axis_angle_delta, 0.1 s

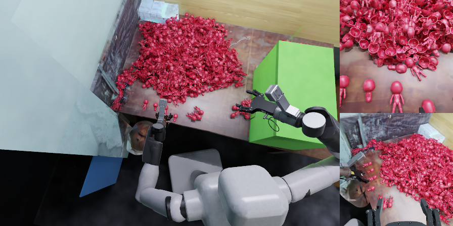R 376 -135 490, 63 51 -58, 66 -75 6, 70. L 472 211 70, 56 -18 -81, -28 -96 1, 70. Camera 168 219 1221, 26 -4 -97, -15 -99 0

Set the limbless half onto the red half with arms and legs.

right rotation: 0.57 -0.72 -0.39 0.1
left position: -0.3 -0.1 -0.5; rotation: 0.64 0.68 -0.35 1.5
